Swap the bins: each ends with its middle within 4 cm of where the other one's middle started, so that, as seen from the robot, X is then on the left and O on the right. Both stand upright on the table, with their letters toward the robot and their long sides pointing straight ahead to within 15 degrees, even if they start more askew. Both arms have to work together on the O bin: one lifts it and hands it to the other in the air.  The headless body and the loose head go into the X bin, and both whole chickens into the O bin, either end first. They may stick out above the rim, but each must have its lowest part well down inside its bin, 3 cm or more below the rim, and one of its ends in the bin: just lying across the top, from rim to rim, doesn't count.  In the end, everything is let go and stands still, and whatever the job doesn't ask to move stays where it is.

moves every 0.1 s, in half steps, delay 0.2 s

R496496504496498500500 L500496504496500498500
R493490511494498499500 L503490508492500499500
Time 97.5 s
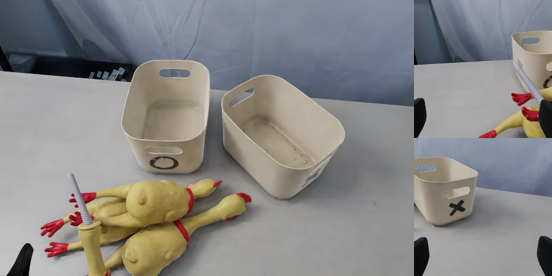C552 R569614274505519598599489497100 L423612293506513599599508493099

R487476528486494500500 L507476527482502498500
R481458542482492498500 L513464543473502497500
R478450555484490500500 L519460562471502493494
R477452561484488500500 L527460573475502493494
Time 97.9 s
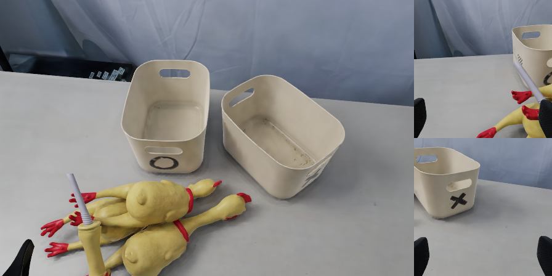C552 R568614276504527596599489499100 L423611296506521598599508492099

R480462555488490499500 L526468567481500492500
R483468558490488499487 L528474569485498492489
R486472566490488499487 L531480577485498494489
R486470572490486499494 L536482582485496494494
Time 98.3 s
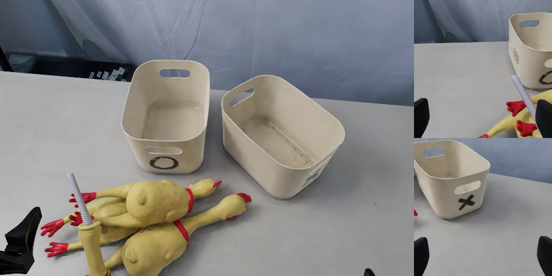C552 R564609285499538593599489505097 L426607306508537593599504490091

R488474574490488501490 L538484584487496495488
R495478559496488502490 L525488558494496497489
R493486565494488501495 L521496556494498497495
R489488576492486501500 L524502564490498497500
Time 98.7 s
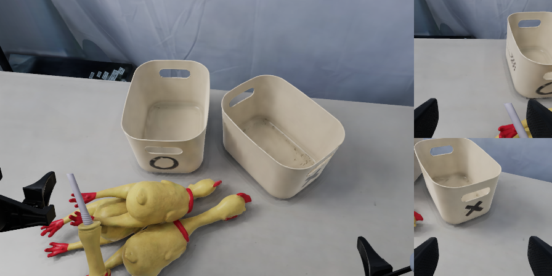C552 R562606295494545589599489512080 L431604318508544589600501491075

R491488563494490501500 L522502554492498497500
R494492567494490501489 L527500557493498495488
R493496575492488501489 L527506563492498497488
R492494588492486501495 L531506575492498497494
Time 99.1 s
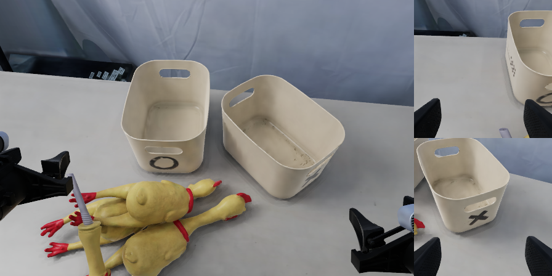C552 R560605305488549586598491519075 L434605328507549587600499492069

R494496569492488501500 L525504558494498497500
R496498569494488503490 L525508558494498497489
R497500575494486503490 L527510563494498497489
R498502587494484503495 L533512573492496497494
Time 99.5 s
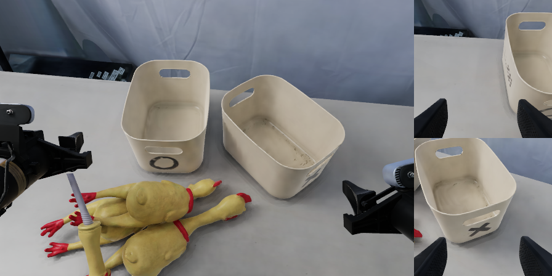C552 R559606317483554583596493525065 L438606338507553585600497493058

R498500567496486504500 L527510555494496497500
R498502569496486504492 L527512555494496497500
R499504575496484504492 L527516561493496495500
R500506587495482505500 L532518571493494495500
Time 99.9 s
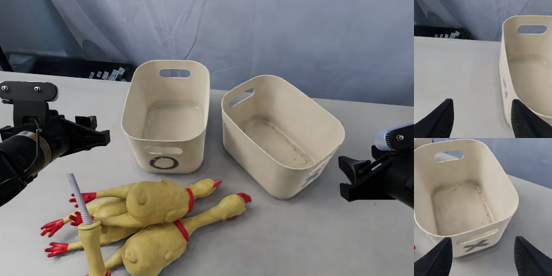C552 R560607329477556579595495532056 L442608348507556583600497494050

R500504566496486504500 L526514553496496496500
R499506564496486504500 L528516553496496496500
R500510572496484502500 L529518561496494496500
R502512582496482502500 L534520571493494495500
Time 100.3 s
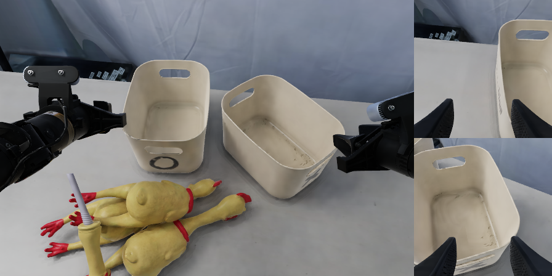C552 R560609342469558576592499539050 L446611358506558581600495496050

R501510562496486502500 L528516553495494495500
R501510558495488505500 L521512538496496496500
R500508556496488504500 L517510526
R502508556496488504500 L515508524
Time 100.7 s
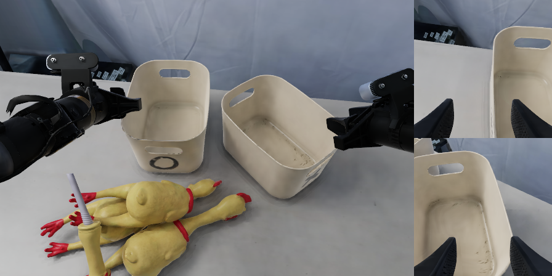C552 R560611353462559572589500546050 L451614368505559580600493499050

R504508548496488502500 L514508520
R502506538496490502500 L512508517
R501504526498494502500 L509506511498498498500
R503504522498494502500 L507504507
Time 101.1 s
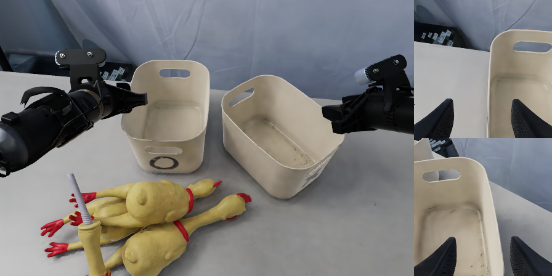C552 R560613362457559568586503551050 L452615372505560580600492500050

R502502520 L506502503
R502500520 L506502501
R504502518498496500500 L506502501
R502502518 L506502501
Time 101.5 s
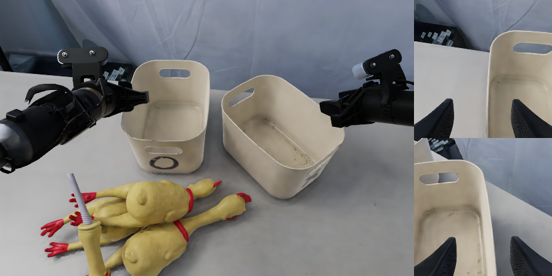C552 R560614366455559567584504554050 L453615373505560580600492500050

R502502518498494502500 L504502502
R503500512
R503500506
hold
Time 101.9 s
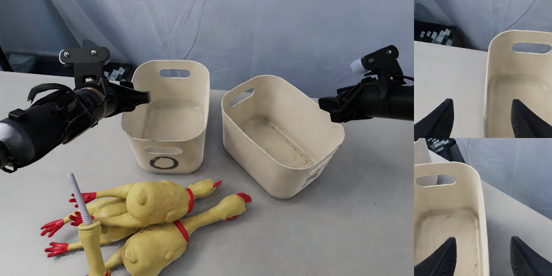C552 R560615369453559565583505555050 L453616373505561579600492500050

hold
R502498502
R502498502
hold
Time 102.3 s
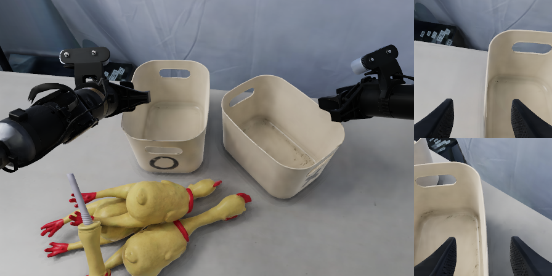C552 R560615369452559565583505556050 L453616373505561579600492501050

hold
hold
hold
hold
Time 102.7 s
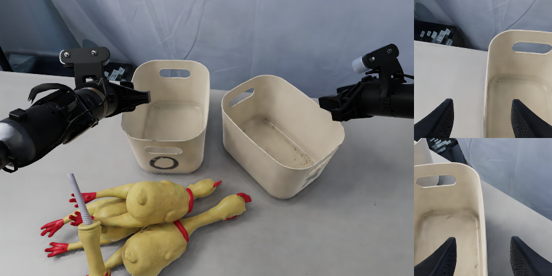C552 R560615370452559565583506556050 L453616373505561579600492501050

R498510502498500498500 L502510504
R496522504496500496500 L505522507496500500500
R493536509493500495500 L506536513494500501500
R489544511493498495500 L506542515492502501500
R489544511493498495500 L506542513492502499500
R487536512496498496500 L506534513494502499500
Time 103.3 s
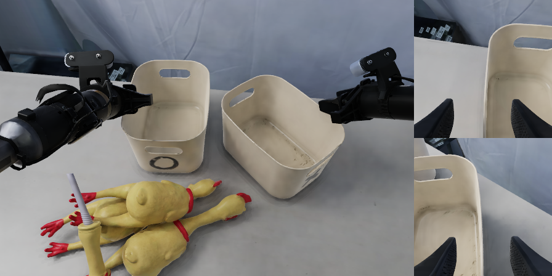C552 R561619370453562563583506556050 L454620374504563578600493501050

R489524509 L505524511
R491518509500500496500 L505516509
R491514509 L505512509500500498500
R493514509 L505510509
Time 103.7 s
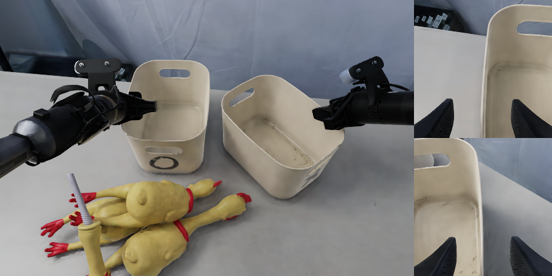C552 R559625371453565560582507557050 L455627375504566575600493501050

R493514509500500496500 L505512511500502498500
R493516509 L503512510
R493514509 L503510510
R493508507500500498460 L503504506500502498460
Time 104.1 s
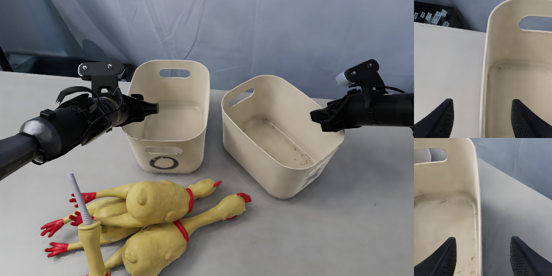C552 R559628372454566559582507557050 L455629376504567574600493501050

R493502507502500498460 L503498506502502498460
R495498505502502498465 L503494506502502498465
R495496505502500498484 L500496504502500498484
R496498504 L500496504
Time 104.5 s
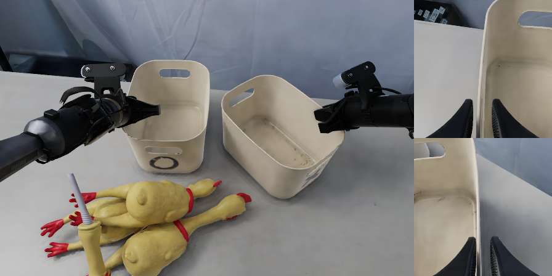C552 R559629372454567558582507557009 L456631377504568573600493500010

R494498503
R494498503
hold
hold
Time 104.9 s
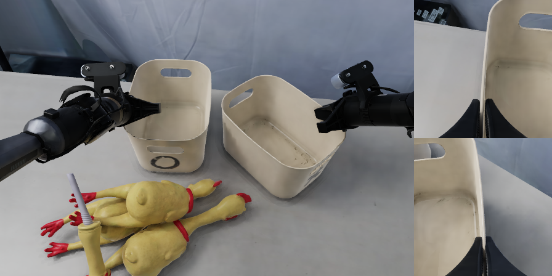C552 R558629372454567558582506557004 L456630377505568573600492501004

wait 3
L496492500
L492486501
L482460502498500502497
L470436503496500502497
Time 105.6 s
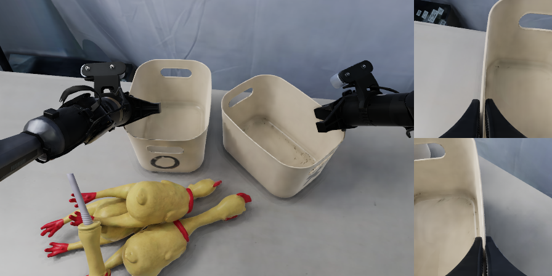C552 R558629373455567558582506557004 L456630377505568573600492501004

R498496502500504500497 L460418503
R493492505500508500497 L456404501
R491488507498510502497 L462392502501498492497
R479478510496516502497 L468382504505500491497
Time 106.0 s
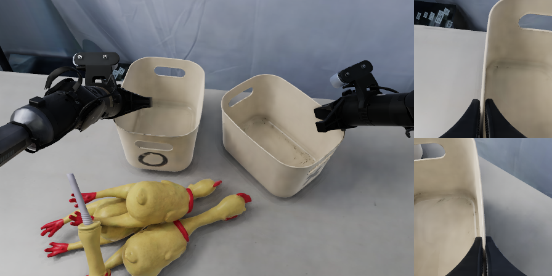C552 R558629373455567559583506556004 L451626378503571570600497499003

R470466516496520502497 L470380503507500489497
R462458519496524502497 L470382503507502491497
R456450519498524502497 L468384502507502491497
R456444521500524504497 L466384502507502491497
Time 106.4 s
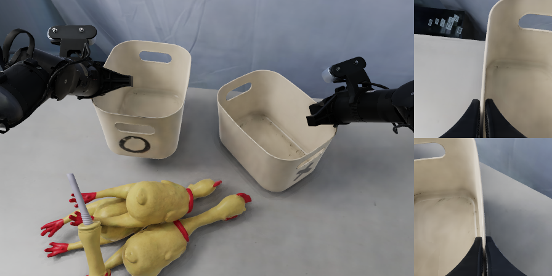C552 R555629375461569561587506549004 L443614380503573569600497498003

R458436521504526504497 L468384500507502489497
R460434519506526503497 L468384500509502489497
R460434517507526505497 L470388499509502491497
R462432517507526505497 L470396499509502491497
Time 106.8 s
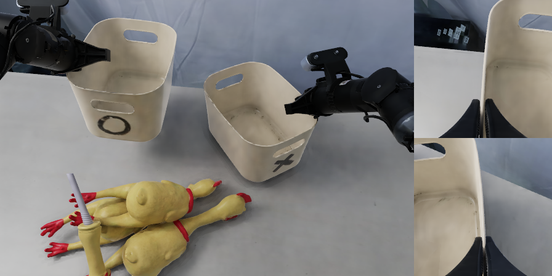C552 R547625378469572562592506538004 L436600381504572569600497497003

R453428513506530503497 L476410499509504491497
R445426508508534503497 L480422498509504491497
R440440501506536503497 L494444497507502491497
R433452494506536501497 L505462495505502491497
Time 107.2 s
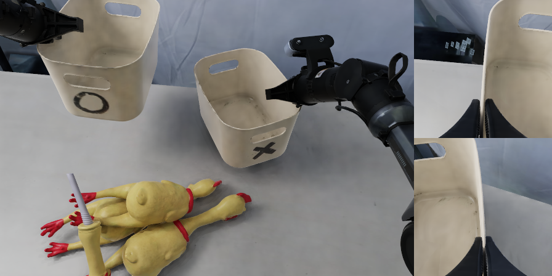C552 R540619380479572567597505525004 L429586382506570571600496496003

R432478488506534499497 L513474494505502491497
R432500486504534496497 L516478496505502491497
R450508490504526496497 L516476496505500491497
R450512488504522500497 L514476496505500489497
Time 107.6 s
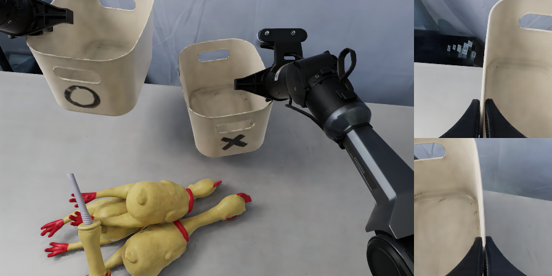C552 R527615379493571570600502507004 L427583382506570571600497495003

R448510486506520501497 L512478497505500491497
R440506483509520505497 L510480497505500493497
R454498489509514505497 L504484498
R450498488509512507497 L502486498
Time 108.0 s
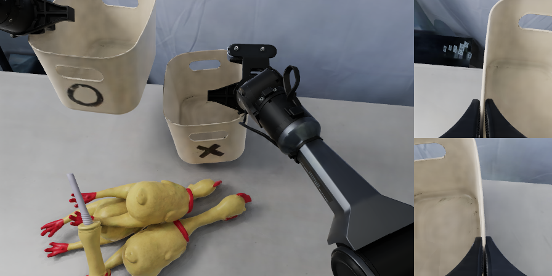C552 R518622376504572570600499496003 L428582382509569571600493494003

R448500490511512507497 L500488498
R455500491511514507497 L500492500
R459498493509512507497 L500496502
R465492496509510507497
